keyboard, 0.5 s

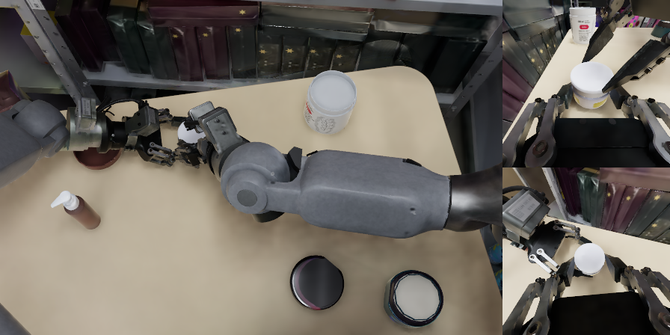R -107 876 413, -38 73 57, 83 0 56, 58. L -103 912 419, 89 43 14, 16 0 -99, 60. Camera 928, 0 93 37, 100 0 0

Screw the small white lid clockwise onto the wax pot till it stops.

R> a1 e12 x14 L> q4 x3
